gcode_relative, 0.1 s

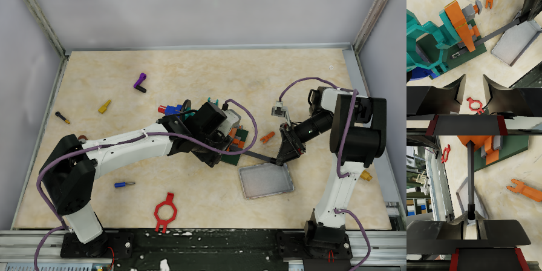R 249 -228 49, -26 81 -52, 67 -23 -70, 18. L 244 -27 97, 33 -42 -85, -72 -69 6, 43. Camera -167 -35 953, 49 4 -87, 1 -100 -4

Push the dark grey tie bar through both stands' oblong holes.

T1 G91 G1 X2.7 Y8.9 Z-0.1 A0.0 B0.0 C0.0 S0.0
T2 G91 G1 X0.0 Y0.0 Z0.0 A0.0 B0.0 C0.0 S43.7
